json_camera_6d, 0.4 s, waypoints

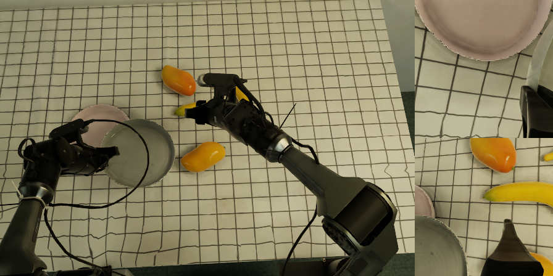R 2 -68 890, -29 -16 94, 96 -1 29, 41. L -256 60 895, 16 12 98, 93 -34 -11, 3. Camera 972, 0 -33 -94
{"right": {"position": [0.002, -0.068, 0.890], "rotation": [0.035, -0.987, -0.155, 0.956, -0.012, 0.294], "gripper": 0.041}, "left": {"position": [-0.256, 0.060, 0.895], "rotation": [-0.319, -0.933, 0.165, 0.934, -0.339, -0.115], "gripper": 0.003}}

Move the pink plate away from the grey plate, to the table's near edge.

{"right": {"position": [-0.128, -0.058, 0.932], "rotation": [0.018, -0.990, -0.142, 0.938, -0.033, 0.345], "gripper": 0.036}, "left": {"position": [-0.301, 0.168, 0.896], "rotation": [-0.325, -0.930, 0.171, 0.920, -0.353, -0.170], "gripper": 0.000}}
